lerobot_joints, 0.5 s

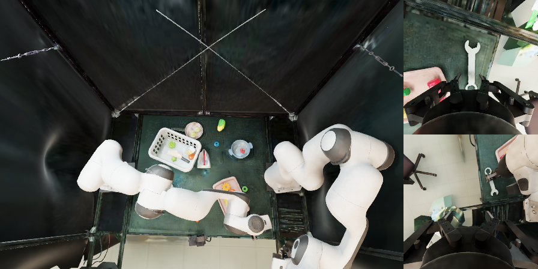R joints 43 -18 40 -146 15 131 33, -421 -372 221, 0 0 -100, 98 -20 0, 85. L joints -30 58 10 -69 -13 133 -71, -273 -277 39, -6 -11 -99, -97 -21 8, 46. Camera -232 -28 1377, 35 1 -94, 0 -100 -1
{"right_j1.pos": 42.7, "right_j2.pos": -18.0, "right_j3.pos": 39.9, "right_j4.pos": -146.0, "right_j5.pos": 15.3, "right_j6.pos": 130.9, "right_j7.pos": 32.9, "right_grip.pos": 100, "left_j1.pos": -29.8, "left_j2.pos": 58.4, "left_j3.pos": 9.8, "left_j4.pos": -68.7, "left_j5.pos": -12.8, "left_j6.pos": 133.2, "left_j7.pos": -71.4, "left_grip.pos": 54}

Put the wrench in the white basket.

{"right_j1.pos": 42.7, "right_j2.pos": -18.0, "right_j3.pos": 39.9, "right_j4.pos": -146.0, "right_j5.pos": 15.3, "right_j6.pos": 130.9, "right_j7.pos": 32.9, "right_grip.pos": 100, "left_j1.pos": -30.9, "left_j2.pos": 57.9, "left_j3.pos": 11.1, "left_j4.pos": -69.6, "left_j5.pos": -12.9, "left_j6.pos": 134.7, "left_j7.pos": -72.1, "left_grip.pos": 54}
